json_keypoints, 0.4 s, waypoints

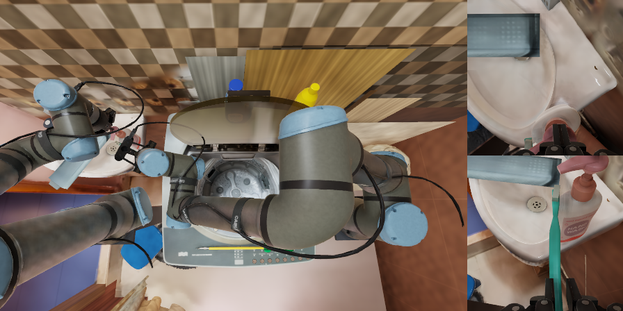R 260 376 15, 30 52 -80, 90 -43 5, 15. L 360 492 66, 14 22 -97, 85 -53 0, 0. Camera 72 9 761, 24 -1 -97, -2 -100 1
{"right": {"points": [224.6, 314.1, 110.8, 244.5, 383.9, 13.7, 276.0, 368.7, 15.5]}, "left": {"points": [343.5, 465.6, 182.0, 368.8, 486.7, 66.2, 351.9, 497.4, 66.2]}}

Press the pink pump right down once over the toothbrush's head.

{"right": {"points": [225.0, 313.6, 110.5, 251.4, 380.6, 14.1, 269.5, 372.1, 15.1]}, "left": {"points": [343.0, 465.8, 177.6, 368.3, 486.8, 61.8, 351.3, 497.4, 61.7]}}
